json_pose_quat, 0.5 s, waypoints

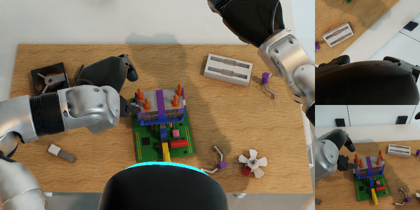R 424 -87 252, 39 25 -89, 46 78 42, 55, tips -32 50 137, -33 114 128, -56 40 57. L 314 77 151, 7 -46 -88, 98 19 -2, 55, tips 7 51 133, 7 115 137, 43 42 57. Camera 0 0 859, 38 4 -92, 9 -100 -1
{"right": {"position": [0.424, -0.087, 0.252], "rotation": [0.156, 0.276, 0.931, 0.180], "gripper": 0.055, "thumb": [-0.032, 0.050, 0.137], "index": [-0.033, 0.114, 0.128], "middle": [-0.056, 0.040, 0.057]}, "left": {"position": [0.314, 0.077, 0.151], "rotation": [0.178, 0.614, 0.752, -0.161], "gripper": 0.055, "thumb": [0.007, 0.051, 0.133], "index": [0.007, 0.115, 0.137], "middle": [0.043, 0.042, 0.057]}}

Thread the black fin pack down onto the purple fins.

{"right": {"gripper": 0.061}, "left": {"position": [0.328, 0.140, 0.173], "rotation": [0.106, 0.659, 0.739, -0.088], "gripper": 0.077, "thumb": [0.008, 0.046, 0.133], "index": [0.008, 0.121, 0.137]}}
